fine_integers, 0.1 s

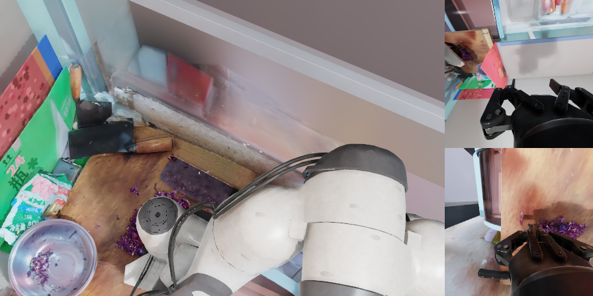R 425 -168 15, -1 0 -100, 99 14 -1, 9. L 350 306 399, 50 2 -87, 2 100 3, 88. Camera 204 31 1250, 19 -37 -91, -89 -46 0
42461,-16776,1526,-20595,-23632,53,923,34970,30604,39856,333,26194,398,8758

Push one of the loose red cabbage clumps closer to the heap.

42726,-16708,1126,-20571,-23720,51,901,34972,30601,39856,333,26193,397,8760
